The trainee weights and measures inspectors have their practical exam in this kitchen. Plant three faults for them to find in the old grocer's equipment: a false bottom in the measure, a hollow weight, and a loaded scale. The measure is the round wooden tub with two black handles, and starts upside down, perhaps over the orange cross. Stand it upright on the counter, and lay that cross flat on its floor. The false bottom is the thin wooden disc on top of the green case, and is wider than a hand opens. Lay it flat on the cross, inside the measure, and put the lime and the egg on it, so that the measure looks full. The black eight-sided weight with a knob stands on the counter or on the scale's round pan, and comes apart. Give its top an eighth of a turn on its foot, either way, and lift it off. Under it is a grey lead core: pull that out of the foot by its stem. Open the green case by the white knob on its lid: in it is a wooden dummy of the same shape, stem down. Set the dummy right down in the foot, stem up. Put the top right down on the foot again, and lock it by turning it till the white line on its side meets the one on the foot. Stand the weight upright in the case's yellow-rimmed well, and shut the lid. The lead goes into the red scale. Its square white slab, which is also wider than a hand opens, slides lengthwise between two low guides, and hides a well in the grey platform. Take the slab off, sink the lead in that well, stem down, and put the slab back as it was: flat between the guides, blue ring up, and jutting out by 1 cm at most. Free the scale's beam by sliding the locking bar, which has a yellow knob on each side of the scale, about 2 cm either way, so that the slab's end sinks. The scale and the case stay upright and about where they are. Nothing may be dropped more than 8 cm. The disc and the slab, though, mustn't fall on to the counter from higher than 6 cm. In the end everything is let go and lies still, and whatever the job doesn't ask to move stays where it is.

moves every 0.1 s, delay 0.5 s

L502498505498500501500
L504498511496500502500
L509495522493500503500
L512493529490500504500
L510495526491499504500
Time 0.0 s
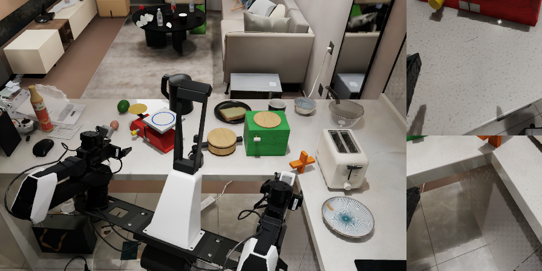C539 R564709433538532587591505459101 L411715497538536585591502459101

L510494527491499504500
L510492531491499505500
L513491535490499505500
L514492534489500505500
L517492532489501504500
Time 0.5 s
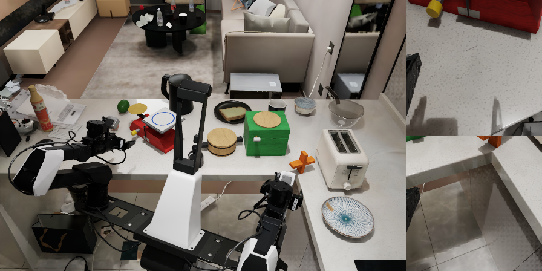C539 R564709433538532587591505459101 L415711506538547580590501457101

L514491534489500504500
L521493530489503505500
L525495527490504505500
L530496522490507504500
L533498515492508505492
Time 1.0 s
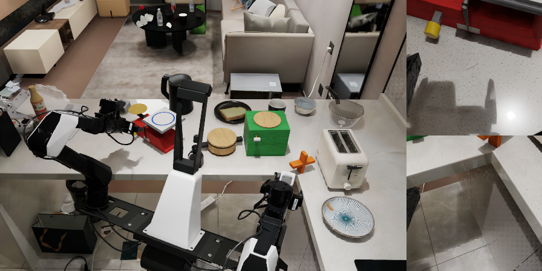C539 R564709433538532587591505459101 L421706521533561572590502457101

L537500509493510505492
L538502503493512503495
L537503502495511504493
L538502501496511506494
L541503499495512506500
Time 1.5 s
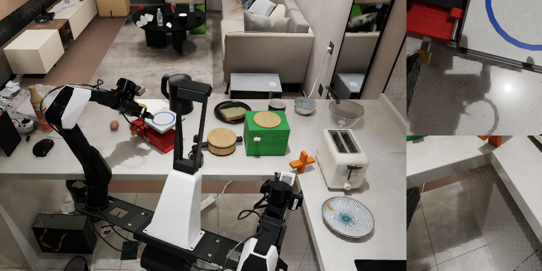C539 R564709433538532587591505459101 L433703533532574559587502450098

L541505499496512506493
L540506498496511506493
L539507497496511507500
L539510497497512507493
L538513497497512507493
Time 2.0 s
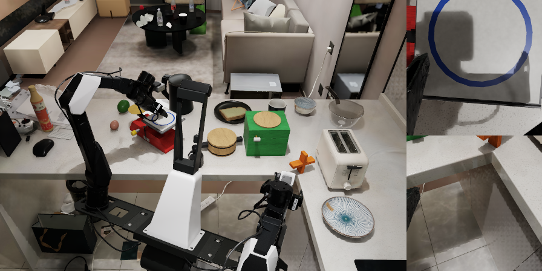C539 R564709433538532587591505459101 L451702534537581546575503434089

L536515496497511507500
L535519496497510507493
L534522496496511507494
L532524496496511507500
L530527497496510506494
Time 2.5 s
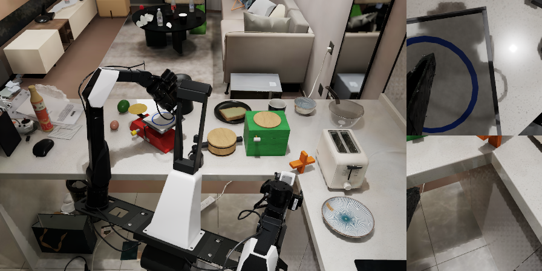C539 R564709433538532587591505459101 L469705533536587534560507420077

L528530496495510506494
L525530497495509506500
L517521498496506504500
L512519498497505503500
L510519499497505502500
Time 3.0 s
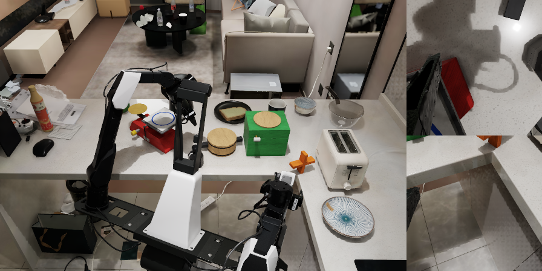C539 R564709433538532587591505459101 L485714531532592523543508410069

L510518500497504502500
L508518499497503503500
L506515500498503503500
L504512501498502502500
L502509501
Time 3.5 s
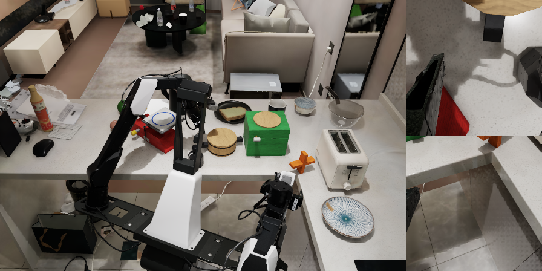C539 R564709433538532587591505459101 L494723530529595513531504405066

L501509501499501501494
L501509501499501502494
L502510502499501502500
L503512501
L501509501499501501500
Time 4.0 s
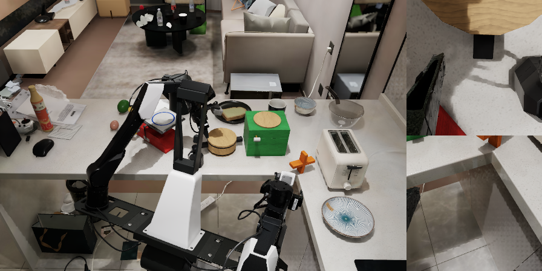C539 R564709433538532587591505459101 L497728529527596509526501403066

L500506501
L499504502
L499504501
L498504501
L498504501
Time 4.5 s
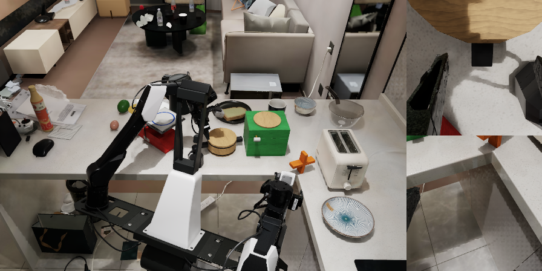C539 R564709433538532587591505459101 L498731529527596506523500403061

L499503501
hold
hold
hold
hold
hold
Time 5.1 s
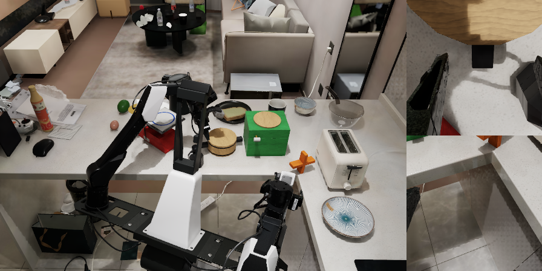C539 R564709433538532587591505459101 L498731529526596506523500403061

R502498506498500501500 L498503500
R505496512496500501500 L496507500
R510494523492500503500 L493514500
R513493530490500504500 L491516500500499501500
R512495531489500505500 L491516500
R512497531488500505500 L495515500
R513495533488500505500 L498514501
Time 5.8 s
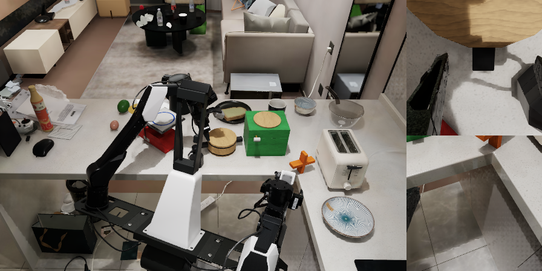C539 R565708435538533587591505458101 L498734529526596506523500403061

R514494535488500505500 L500514500
R510497525491500504500 L500510500
R510497525492500504500 L500506500
R510495529491500505500 L501505500
R513492536490500505500 L502507499
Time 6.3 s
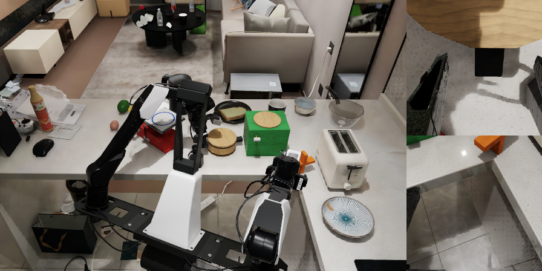C539 R570703449536547581591504458101 L495742529525597506524500403061

R509497526493500504500 L501506499
R504499527497500508494 L501503499
R500498531500500513494
R500496530501500511500
R497501527504500512493 L500501499499500500460
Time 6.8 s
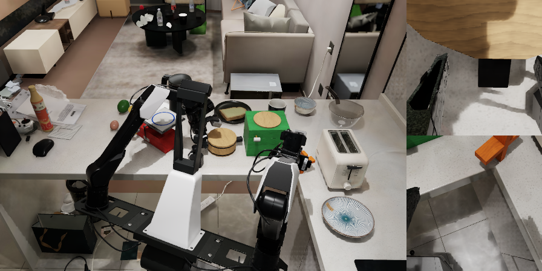C539 R576698462532560573590504457101 L496745530525597507524501403061

R492501528508499516494 L500501499499501500460
R491501529509500517491 L500501500500500500460
R491501528509500516494 L500500501500500500473
R490501528510500516491 L500499500500500500479
R490502527510500517494 L500500500500500500479
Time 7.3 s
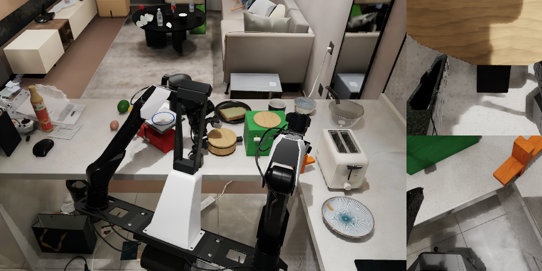C539 R576696475521563575588521457093 L496746529525597506524500403046

R489504527509499517491 L500500500500500500479
R489504527509499516493
R489504527510500517491 L500493500
R488504527510500517494 L500487500
R488505527509499516491 L501476500
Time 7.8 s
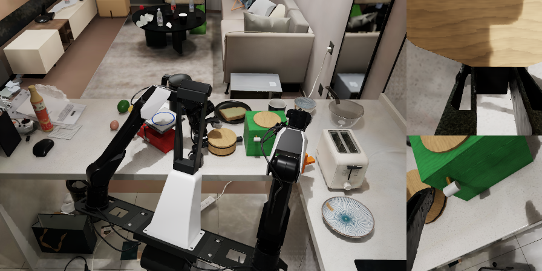C539 R571694489504551586576554464080 L496746529525597506524500403022

R488505527509499517493 L502467501
R489506527509499517491 L504462500499499495490
R488506528509499516494 L504461498496498492490
R490507523507499513494 L502469496492495489490
R491508518505499510500 L502476496489493487490
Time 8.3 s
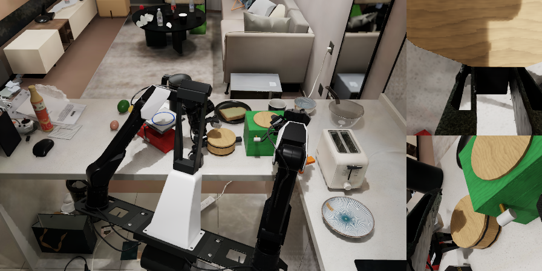C539 R566692503492532594556580477066 L494744529522597504524499403022

R495507510502500506500 L500481497489493487490
R498506504 L500484496489493487490
R499503501 L502483495488493486490
L503482495488493486490
L505483496488494487490
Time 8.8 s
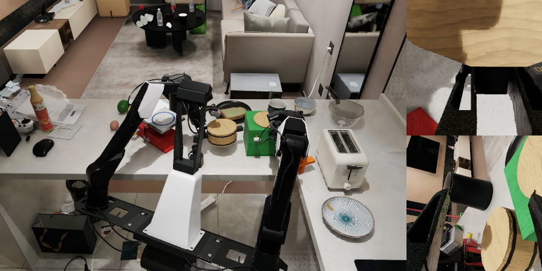C539 R561691514486513598533594492055 L496730527535594495528484405022

L506483495489494487490
L509483495489494486490
L509482494488495486490
L511482494488495487490
L513482494488495487490
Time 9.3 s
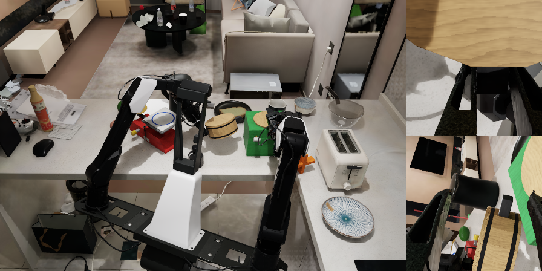C539 R560693515485513598531595492055 L497723523556580479532456416022

L515481493488496486490
L516481494488496486490
L518480494488496486490
L520480493488497486490
L521479492488498486490
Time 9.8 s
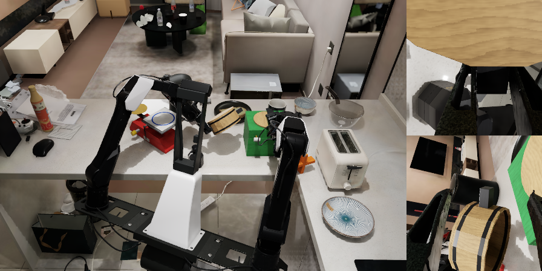C539 R560693515486513598531595492055 L503716519574560469528431433022

L523478491487499485490
L524480491487500485490
L524480491488500486490
L524480491488501487490
L524479490487502486490
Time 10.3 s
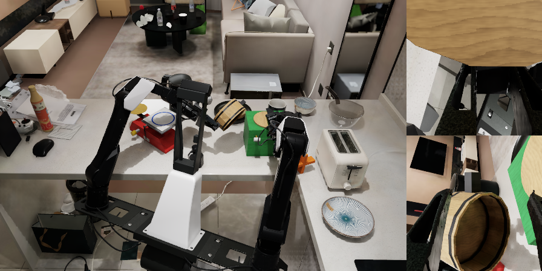C539 R560693515486513598531595492055 L512708517587533464515412455022

L523478492487503486490
L520479492490504487490
L514484495494502490490
L511484496495502491490
L509484496495502492490
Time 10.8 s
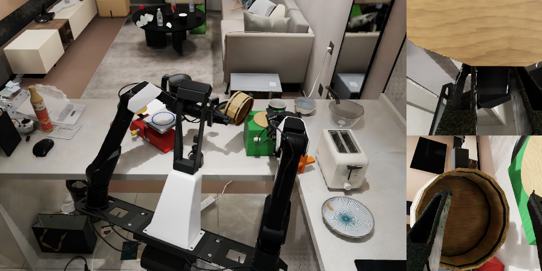C539 R560693515486513598531595492055 L524698515592502461494402481022

L508485496496502492490
L507486496497502493490
L506488497498502494490
L505488497498502495490
L504488497498501495490
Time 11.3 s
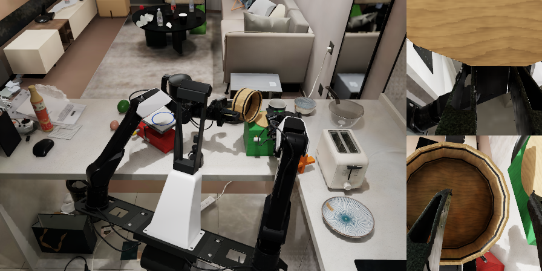C539 R560693515486513598531595492055 L531691513589483459480402498022

L503488497497501494490
L503489497498502495490
L502492497500501496490
L501494497
L500494497
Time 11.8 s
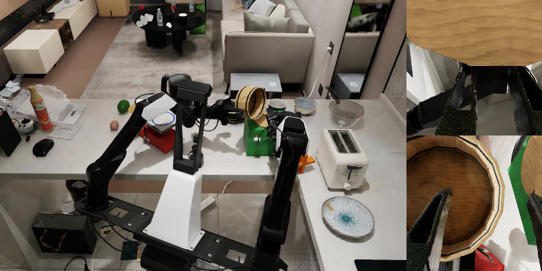C539 R560693515486513598531595492055 L533687513587474458474404506022

L500495497
L500495498
L500495498
L500496498
L500497499
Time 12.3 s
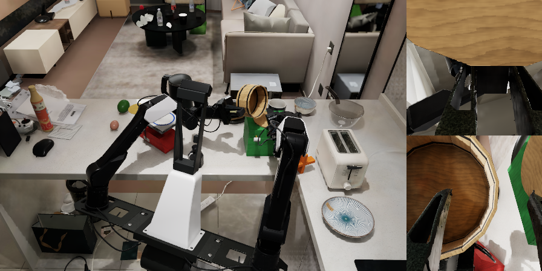C539 R560693515486513598531595492055 L534686512585469458470405509022

L500498500
hold
hold
hold
hold
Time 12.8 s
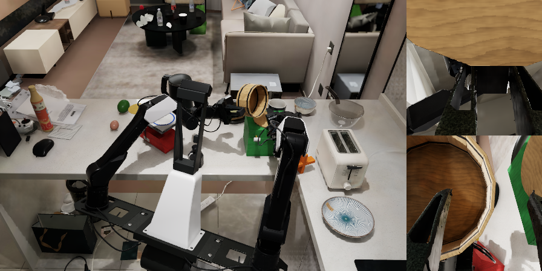C539 R560693515486513598531595492055 L534685512585469457469405509022

R497502503
R493503506
R485507512
R481509516
R481509515
R486508514
R491505514
